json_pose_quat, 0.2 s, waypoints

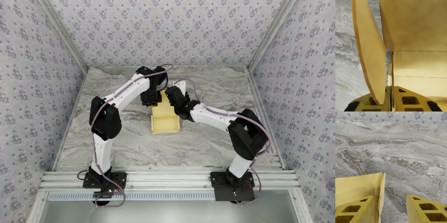R 408 -58 143, 84 -1 -54, 2 -100 5, 31. L 358 85 114, 6 5 -100, 10 -99 -4, 1. Camera -113 -3 855, 50 1 -86, 0 -100 -1
{"right": {"position": [0.408, -0.058, 0.143], "rotation": [0.017, 0.878, 0.019, 0.478], "gripper": 0.031}, "left": {"position": [0.358, 0.085, 0.114], "rotation": [0.022, -0.998, -0.050, -0.030], "gripper": 0.001}}

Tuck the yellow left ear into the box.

{"right": {"position": [0.414, -0.050, 0.142], "rotation": [0.008, 0.880, 0.024, 0.474], "gripper": 0.012}, "left": {"gripper": 0.000}}
